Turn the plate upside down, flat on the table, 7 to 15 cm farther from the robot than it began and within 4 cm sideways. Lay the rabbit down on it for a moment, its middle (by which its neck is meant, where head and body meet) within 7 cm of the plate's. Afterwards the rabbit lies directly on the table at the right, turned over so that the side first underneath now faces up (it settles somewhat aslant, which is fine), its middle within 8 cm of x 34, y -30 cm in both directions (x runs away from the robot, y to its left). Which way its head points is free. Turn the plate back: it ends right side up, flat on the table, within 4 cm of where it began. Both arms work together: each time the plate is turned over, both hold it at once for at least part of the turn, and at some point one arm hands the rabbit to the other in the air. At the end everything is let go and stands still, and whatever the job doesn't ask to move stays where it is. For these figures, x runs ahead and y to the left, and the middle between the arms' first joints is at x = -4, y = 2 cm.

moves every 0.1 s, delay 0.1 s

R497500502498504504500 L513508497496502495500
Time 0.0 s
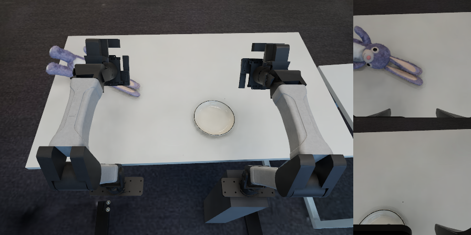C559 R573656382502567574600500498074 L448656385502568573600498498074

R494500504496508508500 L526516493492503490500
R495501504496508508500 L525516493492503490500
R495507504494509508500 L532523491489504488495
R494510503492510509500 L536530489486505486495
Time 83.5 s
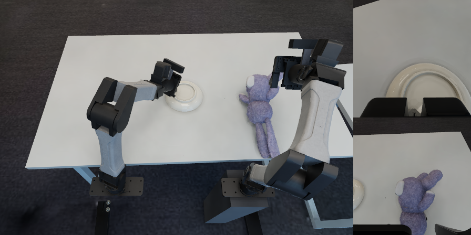C559 R595646374502567575600500498074 L504701408549561563580497440000

L454527492493496509500
L470515494495498507500
L483502496498500504500
L487485497499500503500
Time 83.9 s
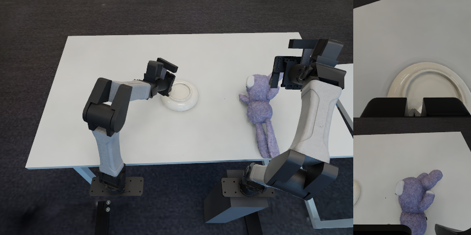C559 R595646374502567575600500498074 L498701409549561562580497440000

L489469499500499502500
L491469503
L495470510505499500500
L497470513507499500500
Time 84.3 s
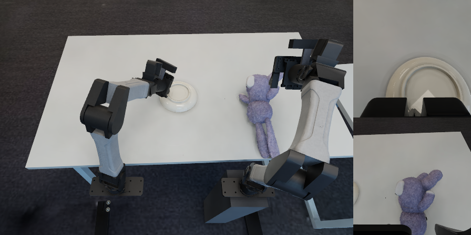C559 R595646374502567575600500498074 L495701405547566558580496440000

L497470513508499499500
L497470513508499499500
L497471513508499499500
L498473512507499499500
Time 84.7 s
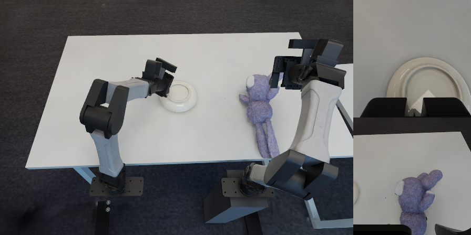C559 R595646374502567575600500498074 L495700406547566559580497440000

L499480509505499499500
L499491504
hold
L499504499
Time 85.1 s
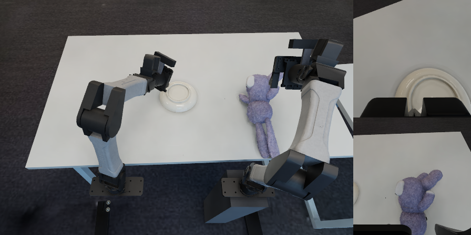C559 R595646374502567575600500498074 L495693409547561563580499440000

L500503499
L500503499
L500503499
L500503499
L500503499
L500503499
L500502499
L500502500
L500502499
L500502499
L500502499
L500502500
L500502500
L500502499
R490510504502501500500 L498503503
R479520507504503499500 L496504506500500498500
R479523503502504500500 L496504506
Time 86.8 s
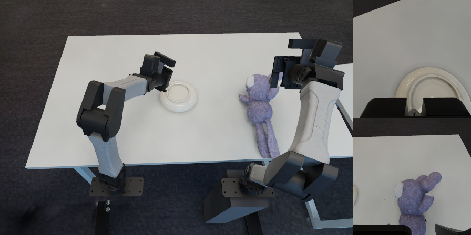C559 R594646376503564577600498498074 L494693409547562563581499441000

R477527501500506502500 L497506507
R478528504502507501500 L500507507500503497500
R475531505502507501500 L500507508500503496500
R474534504502508501500 L499506510501503496500
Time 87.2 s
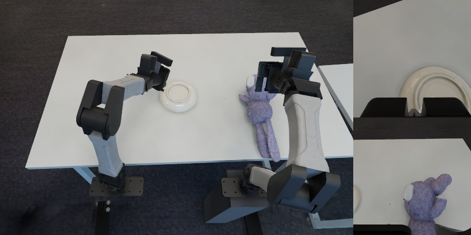C559 R584654378504560580600497497074 L491694411547561564582498442000

R475535504502509501500 L499505511501504496500
R477534503501509501500 L500505511501504496500
R478534503501510500500 L500506512501504496500
R477533505502510500500 L500505513502504495500
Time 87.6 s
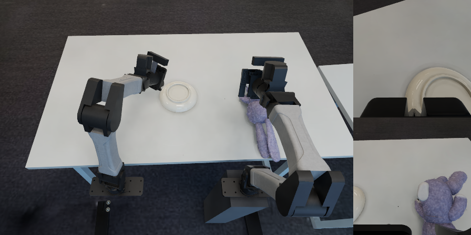C559 R573664381507555583600497494074 L489697414549560564582495442000

R478534504502510500500 L500505513502504495500
R479537504501510499500 L500506512502504496500
R479540505500510499500 L501506511502504496500
R479541504500509499500 L502506510502504496500
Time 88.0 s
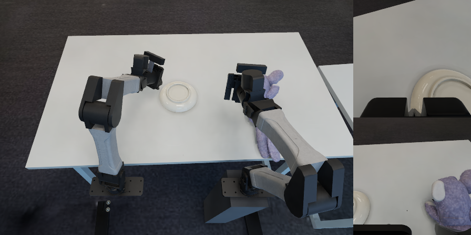C559 R564671383510550586599498490074 L487698417551557564581493442000

R479541504500509499500 L503507509501504496500
R479541503501509498500 L503507508501504496500
R480540503501509498500 L503507507501504496500
R480541502501509497500 L504507506502504496500
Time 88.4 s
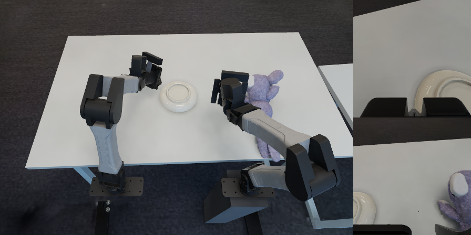C559 R554681387514545588599498485074 L486701419553555564580491441000

R481541503501509497500 L504507506502504496500
R481541503502509497500 L505509503501503496500
R484539501502509497500 L505511501500503497500
R488535500502509497500 L505511499499503497500
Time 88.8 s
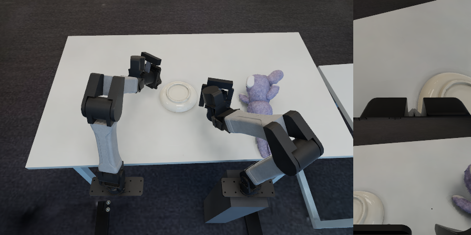C559 R544691389520540589598498479074 L486701421555552565579491440000

R492529499502508497500 L504512498498502497500
R495524499501507497500 L504511497498502498500
R496519499501505498500 L503511497498502498500
R496516500502504498500 L504511496498502498500
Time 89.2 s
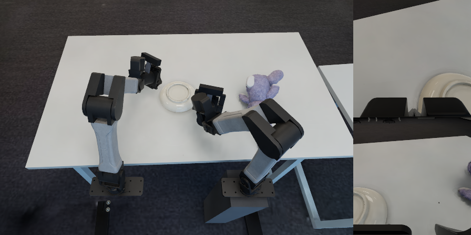C559 R540699390526537589596497474074 L486702422556551565579490439000

R496514501502504498500 L504511496498502498500
R496516500501504498500 L503511496498502498500
R496515501501503498500 L504512495498502497500
R495512502502503499500 L503513495498501497500
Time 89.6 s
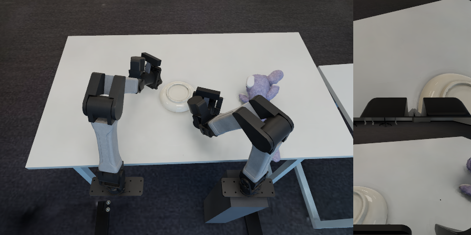C559 R539702390529534590595496470074 L487702422557550565578491439000

R495511502502503499500 L503514493497501498500
R495510501 L502516491496501498500
R496507502 L502517491495502499500
R496504503 L502517491495502499500
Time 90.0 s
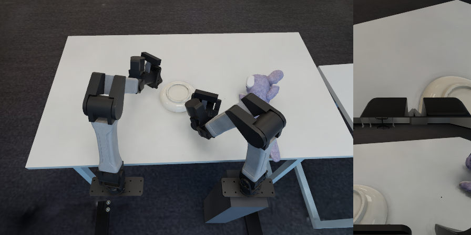C559 R539705390532532589595496468074 L487702423557548566578491439000

R496503503 L502517491495501499500
R495503503 L502514492496501499500
R495503503 L501508494
R495502503 L501502498
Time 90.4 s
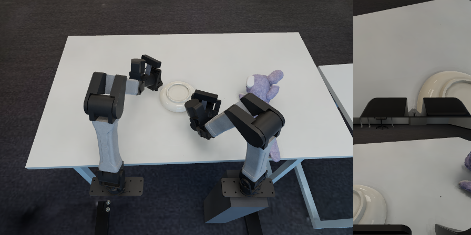C559 R539706390532532589594496467074 L487706421558551563578487438000

R497500503
R498499502
hold
hold
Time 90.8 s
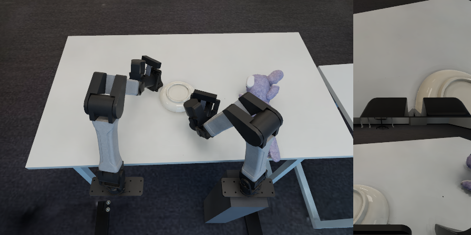C559 R538705391532531589594497467074 L487706421559550563577487438000

hold
hold
R499505497 L498504498
R497509494 L497509495
R498512495 L497513495
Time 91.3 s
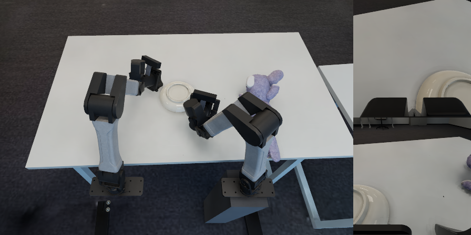C559 R537706391532531590595497468074 L487706421559549564578488438000

R500514496 L498516495
R503514497 L499514496
R504514496 L499513495497500501500
R503512496 L498513494496500501514
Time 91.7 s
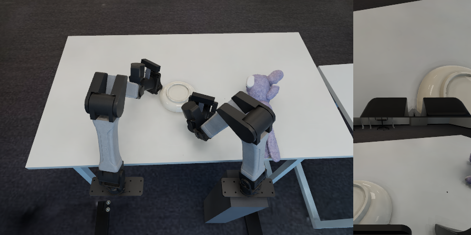C559 R536710391532530590595498467074 L487709420559549564578488438000

R502511497 L497516493495499502507
R498509499 L499518490494500502508
R491507502497497500500 L501522486493500502500
R485504505497495502500 L504522483492501502500
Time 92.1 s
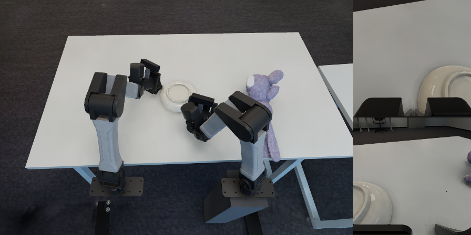C559 R536710391534528590594498465073 L486709420559549564578487438006

R480500506498493504500 L506523481491502502500
R474496507499491507500 L507524479490503501500
R469491509500489510500 L510525477489504500500
R466487509500488512500 L511525476489504500500
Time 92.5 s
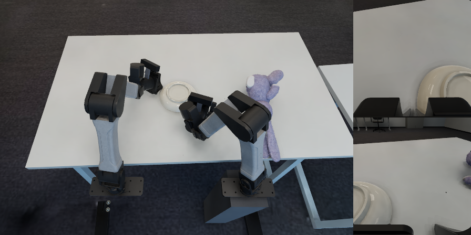C559 R536709391536529589593495464072 L486709420559549564577487438008

R464483509501488513500 L513525475489505500500
R464477509501488513500 L513524475489505500500
R465470509502487514500 L512524475489505500500
R466461509504488513500 L512525475489505500500
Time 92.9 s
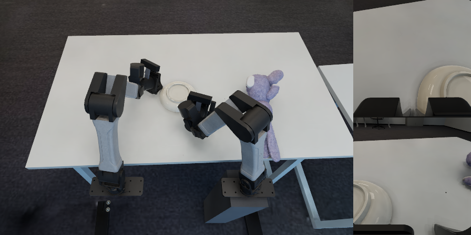C559 R535709391535532588594492466072 L486709420559549564577487438008

R467453509507489512500 L512524475489505500500
R467446511511488510500 L512525475489505500500
R466444512514487507500 L512524475489505499500
R468454510512488507500 L513524475489505499500
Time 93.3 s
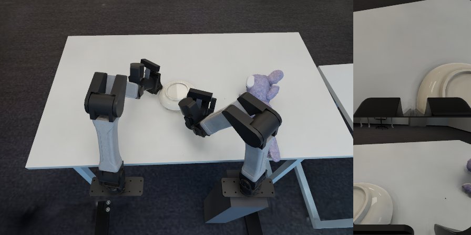C559 R534702392533528590594494467072 L486709420559549564578487438006

R467462507510484505500 L513524475489505499500
R468470506508481503500 L513524475489505499500
R469474505507480502500 L513524475489505499500
R471484501504479499500 L513523475489505499500
